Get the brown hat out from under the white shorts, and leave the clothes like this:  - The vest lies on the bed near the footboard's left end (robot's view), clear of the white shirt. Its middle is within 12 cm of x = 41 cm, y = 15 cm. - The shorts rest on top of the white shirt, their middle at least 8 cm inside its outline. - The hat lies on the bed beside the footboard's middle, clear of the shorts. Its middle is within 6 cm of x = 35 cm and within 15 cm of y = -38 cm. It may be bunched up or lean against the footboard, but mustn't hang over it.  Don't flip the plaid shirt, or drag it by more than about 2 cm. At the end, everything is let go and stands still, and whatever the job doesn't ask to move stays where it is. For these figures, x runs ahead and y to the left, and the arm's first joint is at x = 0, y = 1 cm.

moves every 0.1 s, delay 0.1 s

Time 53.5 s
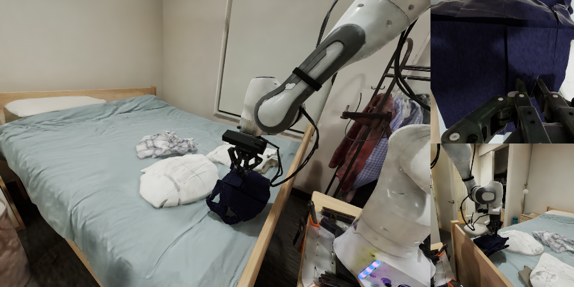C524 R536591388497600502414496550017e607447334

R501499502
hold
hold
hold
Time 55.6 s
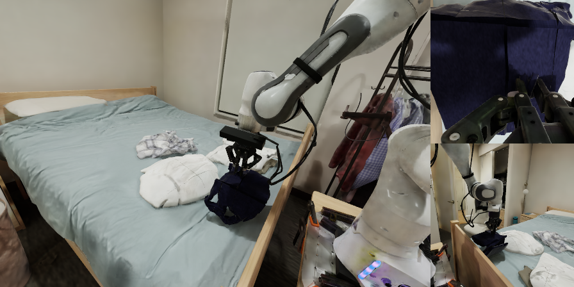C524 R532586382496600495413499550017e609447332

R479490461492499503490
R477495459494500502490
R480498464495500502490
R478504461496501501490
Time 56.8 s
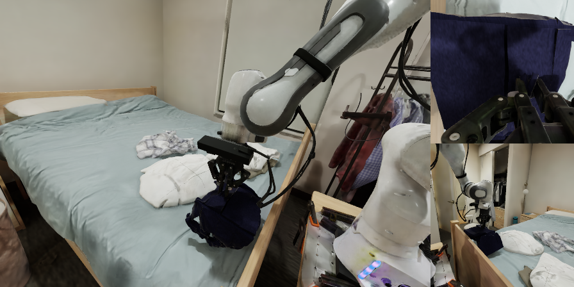C524 R517589355495599489412501548017e604448329

R476524473498504501490
R476527473499504501490
R477533474500504501490
R482540475500504500490
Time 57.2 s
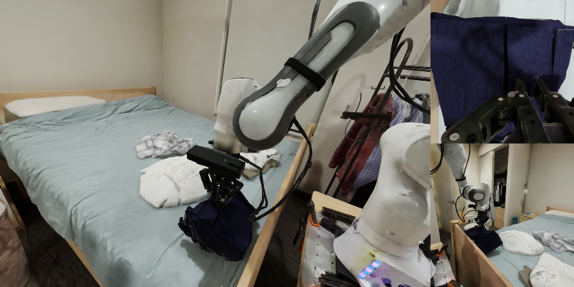C524 R510593346493599489412499548017e596449330

R491546483502503498490
R499549492503503496490
R506551500504503494490
R511552505505502494490
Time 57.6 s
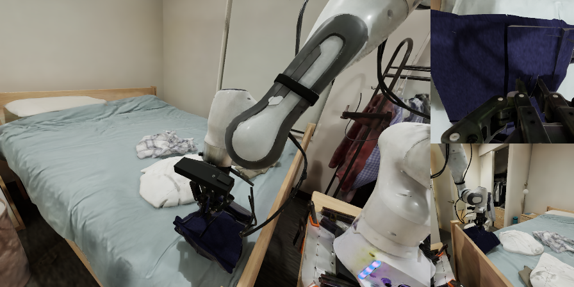C524 R505599341492599490413498549017e589452330

R513544507504502494490
R515543508504502494490
R514539508504502495490
R512536507504502495485
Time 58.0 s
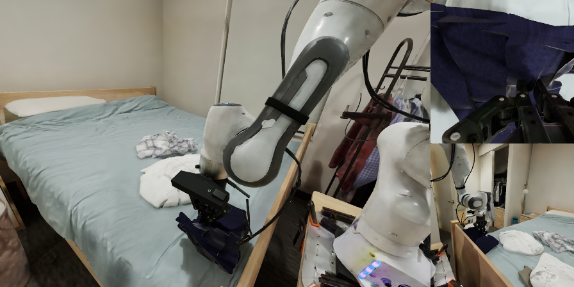C524 R506607342495600494413498550015e583455331

R513532505503501495486
R514532505503501495486
R516534506503501495490
R517536507503501495490
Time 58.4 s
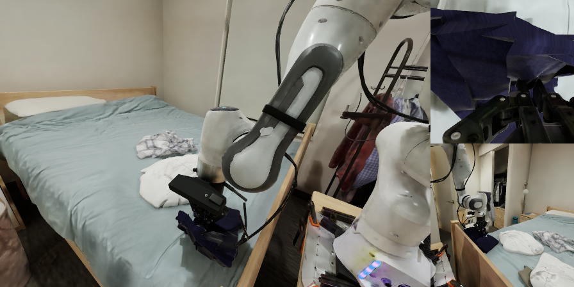C524 R505609343495600496413498550014e580456331

R518539508503501495490
R519542508504501494490
R520543509504501494490
R520543509503501494490
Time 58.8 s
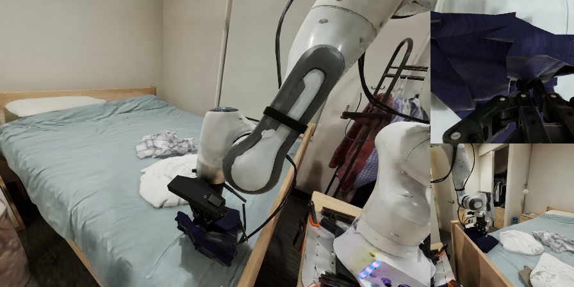C524 R504609342495600497414497550014e580456331

R521543509502501494490
R521543509502501494490
R521543509502501494490
R521543509502501494490
R521543509502501494490
R521543509502501494490
R521543509502501494490
R517539502502500494490
R513535495502500494490
R509532488502500494490
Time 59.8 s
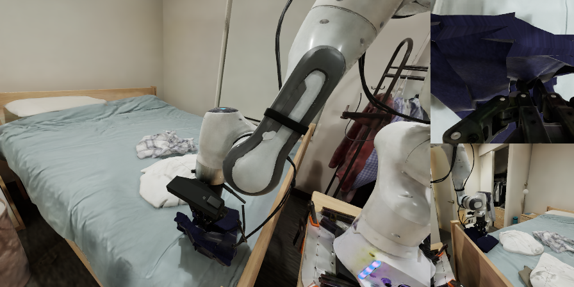C524 R504609342495600498414497550014e580456330

R506529484502501494490
R506528485501501494490
R505528485501501494490
R506528486501501494490
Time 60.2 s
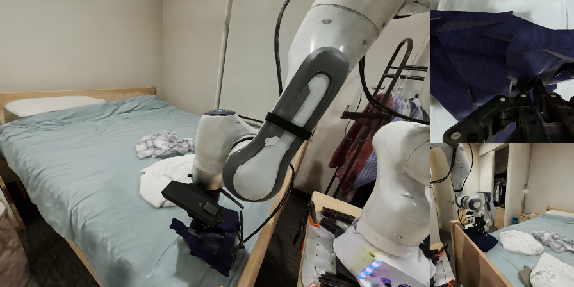C524 R502610339495600499413496550014e578457329

R507527486501502494490
R509525489501502494490
R510525490500502494490
R511524491500502495490
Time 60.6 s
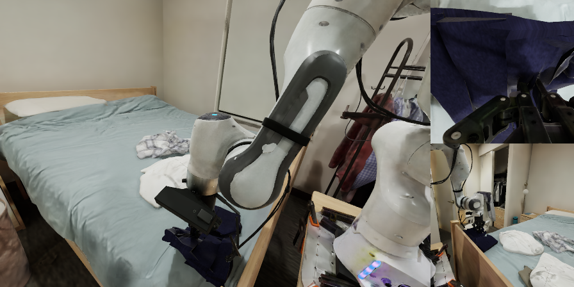C524 R500611335496600499413496549013e576458328

R511524490500502495490
R511524489500502495490
R511524488500502495490
R512523489500502495536
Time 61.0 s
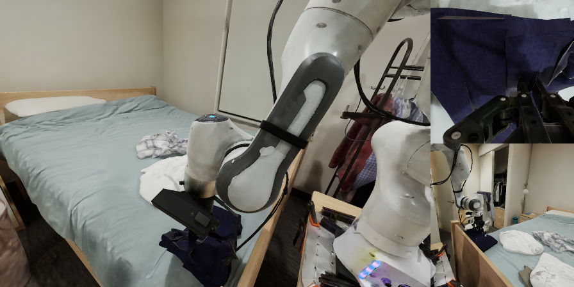C524 R499612334496600499413496549013e575459327

R513522491500502495536
R514521493500502495534
R509515495501502497525
R504509496501502498516
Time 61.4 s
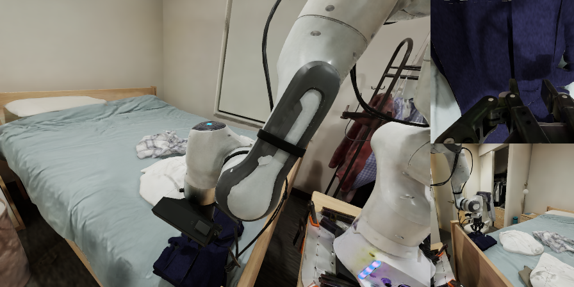C524 R501616332500600499413500549042e572460326

R501505497501502499507
R500504498
R500503500
R499502502
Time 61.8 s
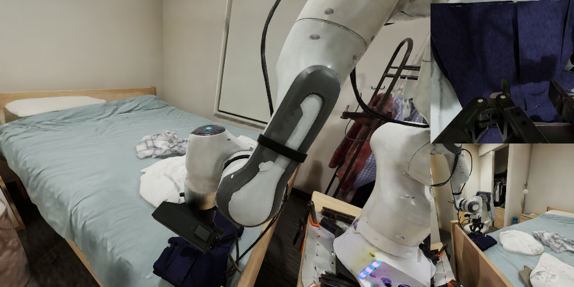C524 R502617331500600500414501551049e572461326

R499501502
hold
hold
hold
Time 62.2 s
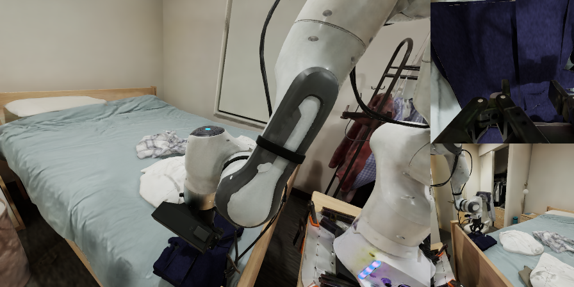C524 R502617332501600500414500551049e571461325

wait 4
R502477505500494501506
R503454511499488501506
R506432518499483502500
R511417523499480502500
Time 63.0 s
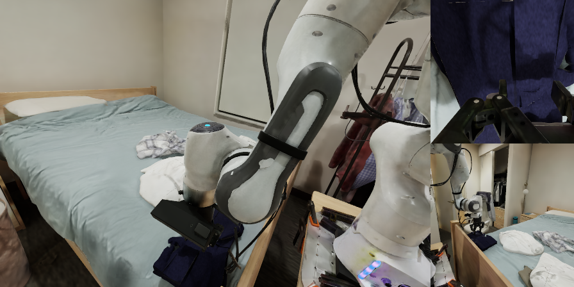C524 R501613333500600500411500546055e574459326

R513433519499485501500
R522442529499483501500
R527451539499480501500
R529467548499480501500
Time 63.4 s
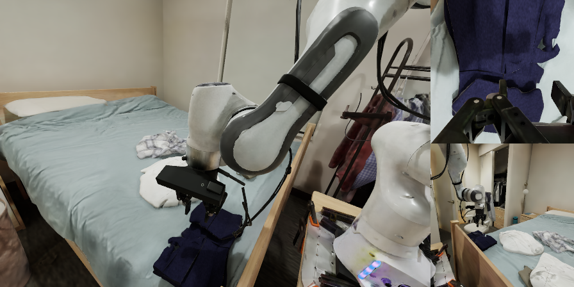C524 R501593341498600500404498529055e590452328

R529477552499481501500
R528487549499483501500
R523493533498487500500
R521496531498488500500
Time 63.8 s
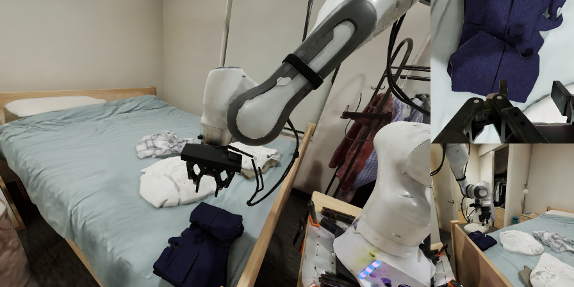C524 R506588356497600500401497516055e596449330

R520497532498487500500
R521497538498486501500
R518497530498489501500
R518498532497489501500
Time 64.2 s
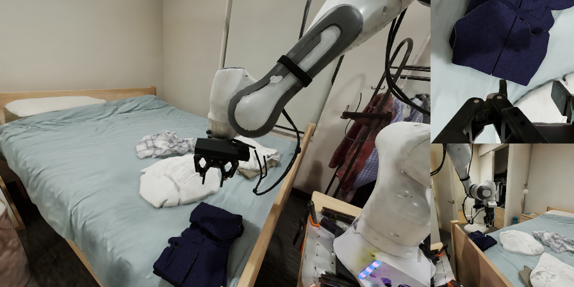C524 R510588367497600500400497505055e597449332

R517498532497488501500
R518499537497487501500
R514499529497490501500
R513500531496490501500
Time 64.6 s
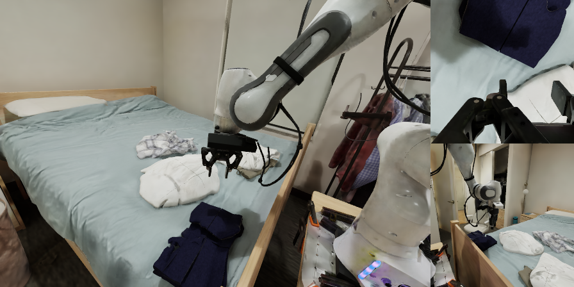C524 R515588378496600500400496494055e598449334

R511500533496489501500
R511501539496487501500
R509501532497490501500
R509502534497490501500
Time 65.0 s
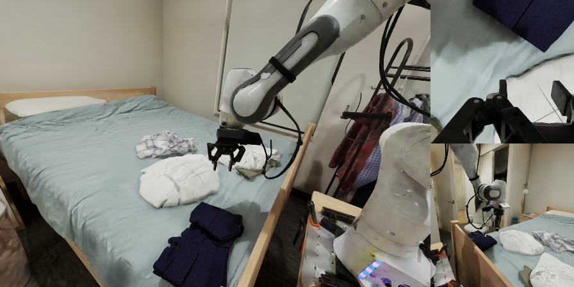C524 R519587391496600499402496483055e597450337

R509502535497489501500
R510502540496487501500
R508502533496490501500
R508502535496490502500
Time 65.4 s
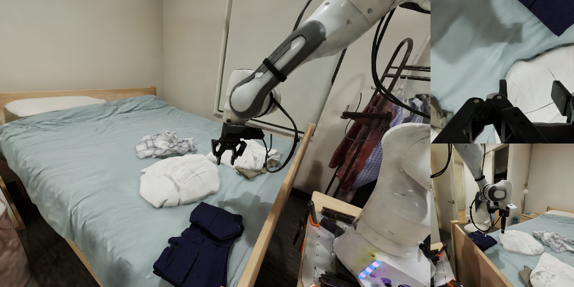C524 R522588400496600498403496475055e596451340

R508502536497489502500
R509502541497487502500
R507502533497489502500
R507502535497489502500
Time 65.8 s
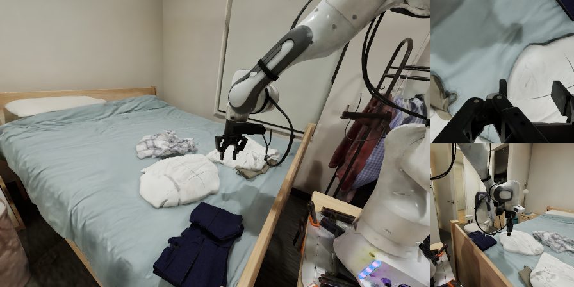C524 R526588411496600498406495465055e593452343

R507503536496489502500
R508503541496488502500
R506503534496490502500
R506503536497489502500
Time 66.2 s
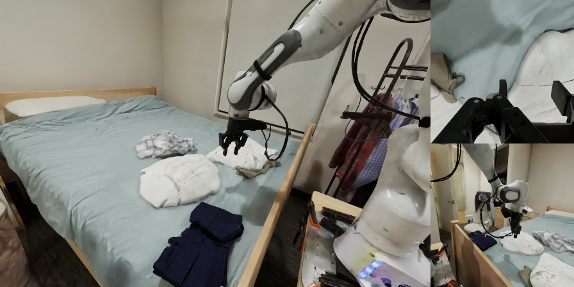C524 R529588422496600497410495456055e591454348

R506503538497488503500
R507502542497487503500
R505502534497490503500
R506503536497490503500
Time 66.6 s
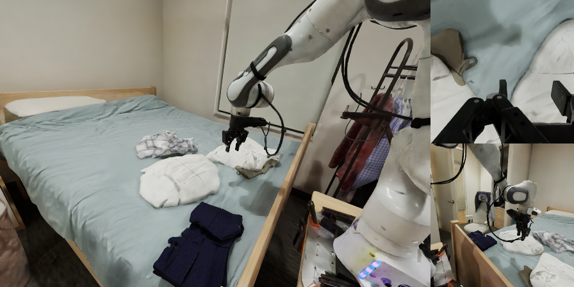C524 R533588434496600496415495447055e588457353

R505503538496489503500
R506503543496487504500
R504503536497490504500
R504504537497490504500
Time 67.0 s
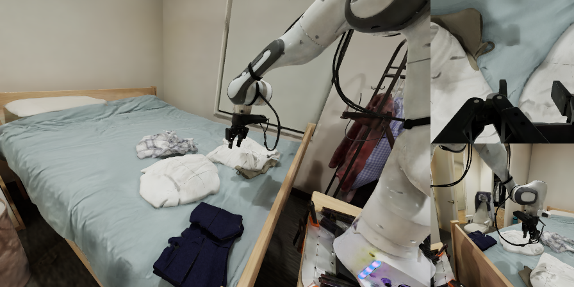C524 R537588445496600495421494439055e586460358

R503504538497489504500
R503503543497487504500
R501503535497489504500
R502504537496489504500
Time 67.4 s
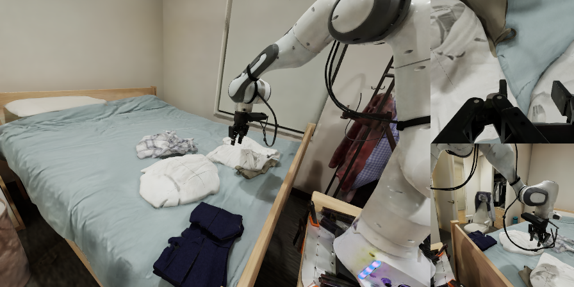C524 R540589456497600494427494432055e584464365

R502504539496488505500
R502504545497487505500
R500503537497490505500
R501504538497490505500
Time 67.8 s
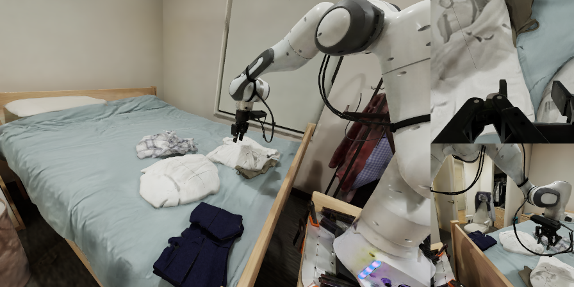C524 R544589467498600493435493425055e584470372

R501504540497488506500
R502504546497487506500
R500503538497489506500
R500508540497489506500
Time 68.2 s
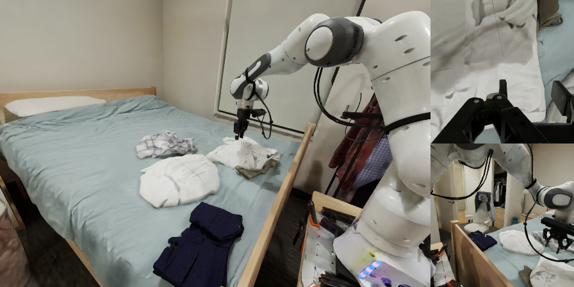C524 R547589478498600492442492419055e584476379

R500513541497488506500
R500515543497487506500
R498514535497489506500
R495519524498493505500
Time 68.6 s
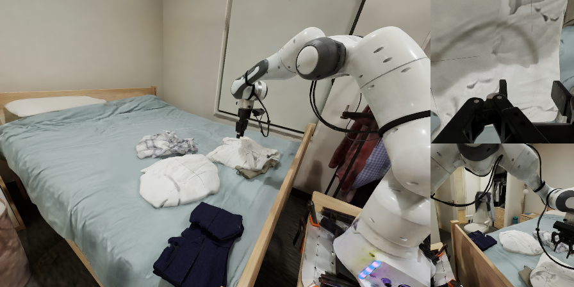C524 R550592488498600490451491414055e585484386

R492522513498495505500
R490523506498497505500
R490521503498497505500
R491517504499498506500
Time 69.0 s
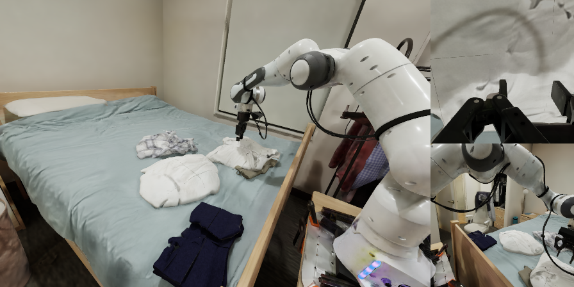C524 R551598492499599489454490412055e584491390

R492514505500498506500
R492512506500498506500
R492511506500499506500
R492511507501499507500
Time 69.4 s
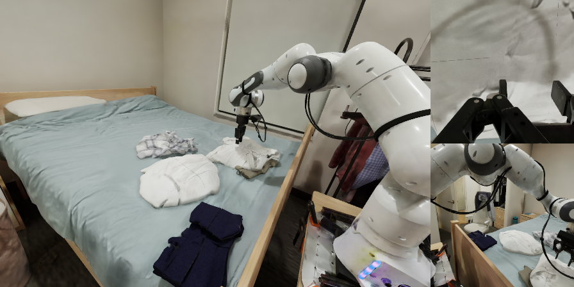C524 R551602491500599488454489412055e584493391

R492511507501499507500
R492509506501499507500
R492506505500499507500
R492503505500499507500
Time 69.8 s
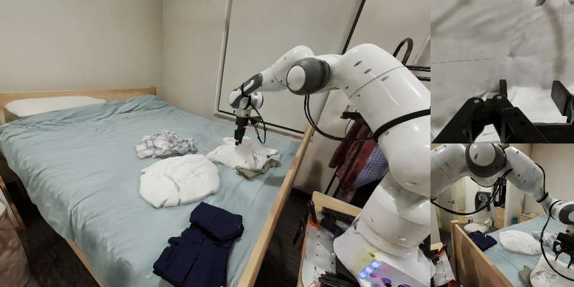C524 R550605491500599488454490412055e584495392

R492502505500499507500
R492501506500499507500
R492501506500499506500
R495501506500499505500
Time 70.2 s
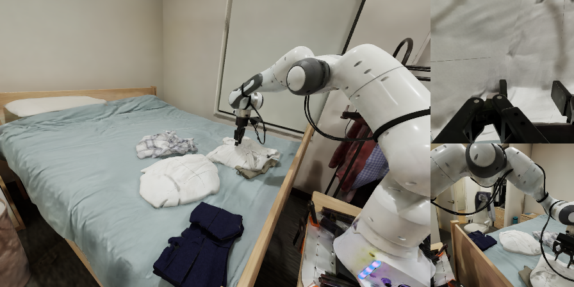C524 R550605491498599488454488412055e584495392

R497501504501499503500
R498501502
R498501500
R498500499
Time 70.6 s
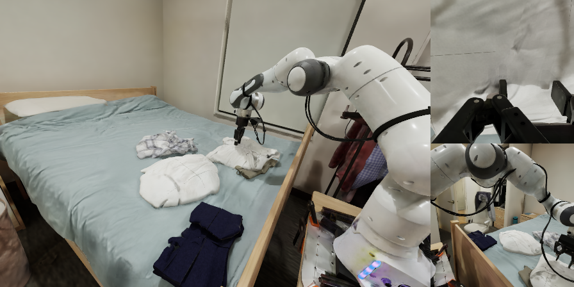C524 R549605493494599489456487411055e585496393

R499500499
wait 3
R500503499
R499505499
R498508498
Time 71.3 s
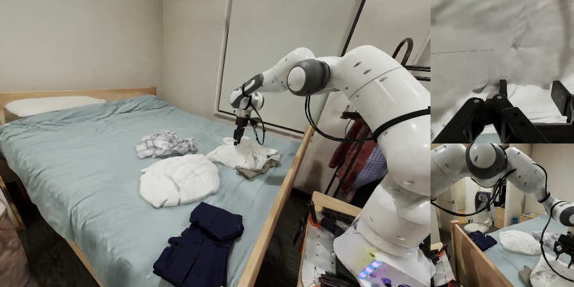C524 R548606493494599489456487411055e585496393

R498510498
R497511498500499499500
R497511498
R497510499
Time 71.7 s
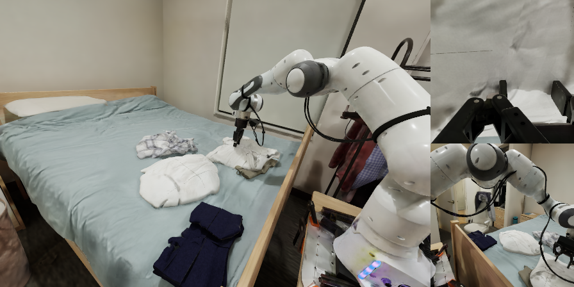C524 R548608492494599489456487411055e584497393

R497509499
R497509500
R498509500
R497511499
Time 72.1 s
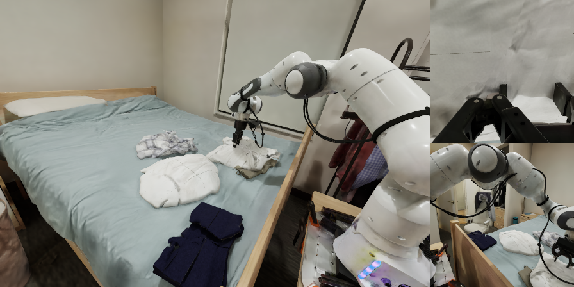C524 R547611492495599489456488411055e584498394

R497512499
R497513499
R497514498
R500500500
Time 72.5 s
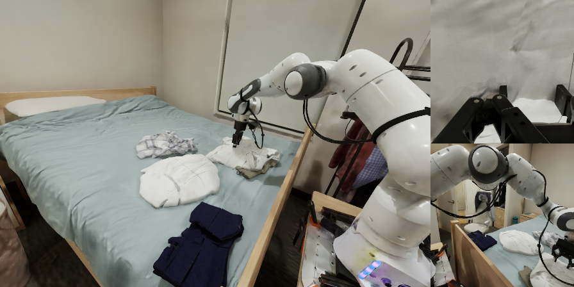C524 R547612492495599489456488411055e584499394

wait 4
R500503499
R500506498
R500507498500500500460
R500509498500500500460
R500509497499500500460
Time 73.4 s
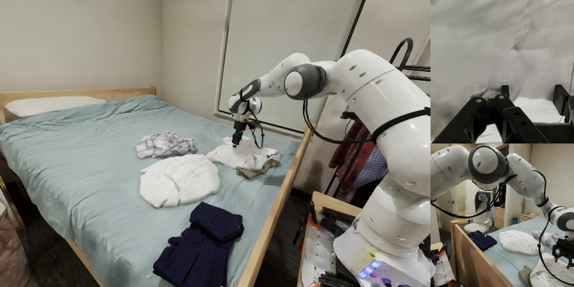C524 R547612493495599490456489411047e584499394

R500509495499500500460
R500509495499500500464
R500509495499500500464
R500509495499500500464
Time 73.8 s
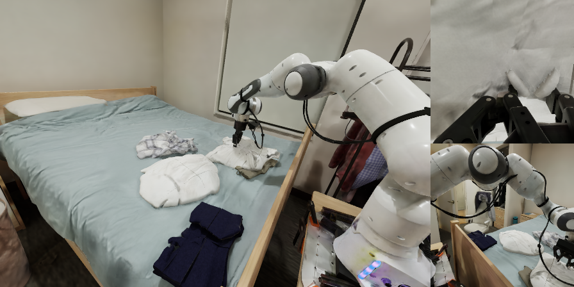C524 R547612493494599490456489411036e584499394

R500508495
R500508496
R500508496
R500508496
R500508496
R500510495
R500511495
R500513495
R500500500
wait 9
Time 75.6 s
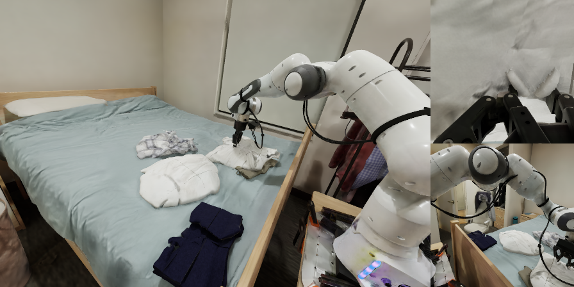C524 R547612493494599490456488411036e584499394

hold
hold
hold
R500489500
R500477500
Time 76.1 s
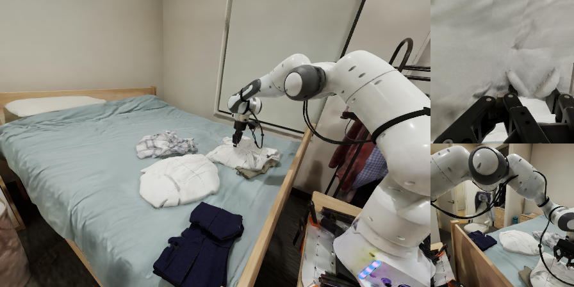C524 R547612493494599489456488411036e584499394

R500458499
R501441499
R502426499
R505418498502501499470
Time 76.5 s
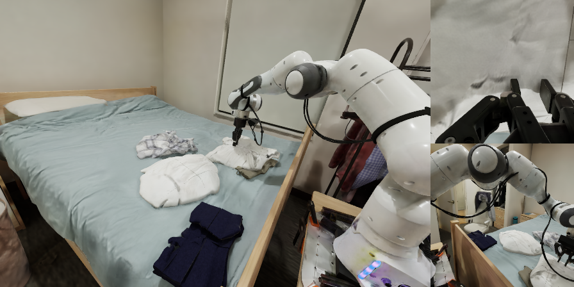C524 R545605494493599489457487411026e584497394

R508418497502501498477
R510421495501502497485
R510444494500502497491
R509465495500502497500
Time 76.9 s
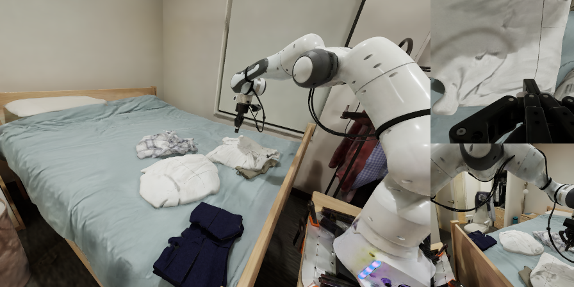C524 R545584494492599489458487410000e586489390

R509483496501502497500
R509492497501502497500
R509494497501502497500
R509494497501502497500
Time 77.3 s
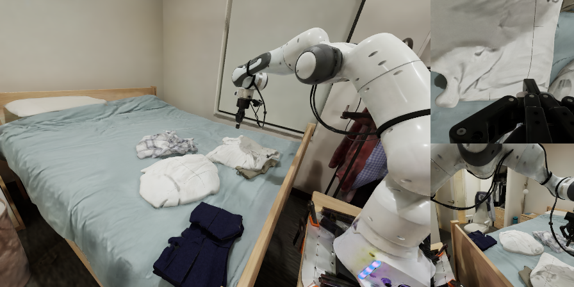C524 R545579494492599489458487410000e587487389

R507493497501502497500
R505493496
R502494495
R501496496
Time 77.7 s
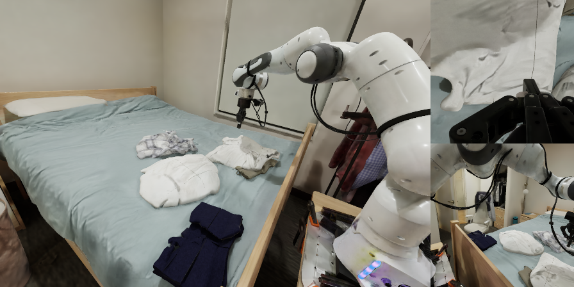C524 R547578494494599490456488411000e587486389

R500498497
hold
hold
R499502502
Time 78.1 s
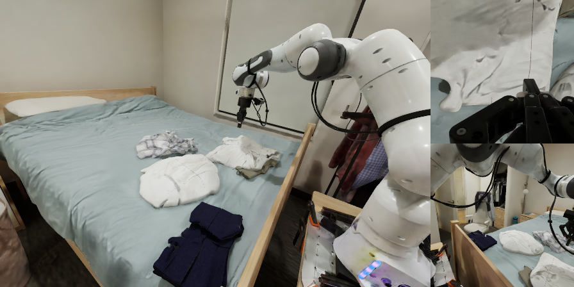C524 R547577493495599490456489411000e587484388

R499502503
R499501503
R499501503
R499501503
R499501502
